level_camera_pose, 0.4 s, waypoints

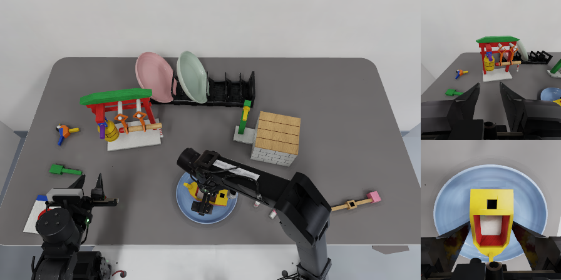R -3 859 239, -1 100 1, -25 1 -97, 85. L -310 691 232, -1 34 94, 100 0 1, 40. Camera 880, 1 89 45, 100 -1 0
R499715310499600501475501403085 L422673308499534594600500501040

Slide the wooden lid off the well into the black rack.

R500713310499600501475501403086
